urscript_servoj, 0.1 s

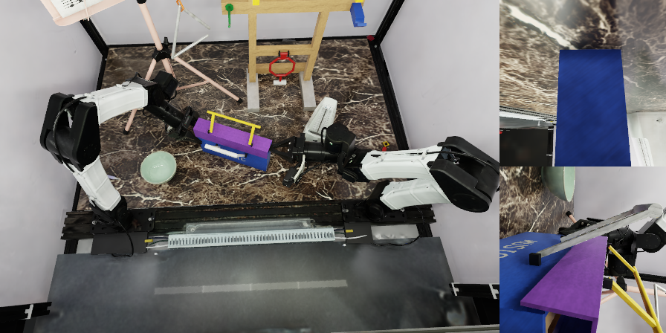R joints 53 73 17 46 -26 -98, 163 -79 159, 21 96 -16, 0 16 99, 0. L joints -24 107 70 -50 47 -94, 258 146 83, -27 -70 -67, 93 -36 1, 41. Camera -189 -3 878, 38 -1 -92, -4 -100 -1
servoj([0.9322, 1.2659, 0.2977, 0.7951, -0.4580, -1.7030]) # right
rq_move(255) # right
servoj([-0.4147, 1.8610, 1.2220, -0.8666, 0.8266, -1.6476]) # left
rq_move(145) # left

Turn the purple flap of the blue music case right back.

servoj([0.9072, 1.2189, 0.3715, 0.6931, -0.4756, -1.6955]) # right
rq_move(255) # left
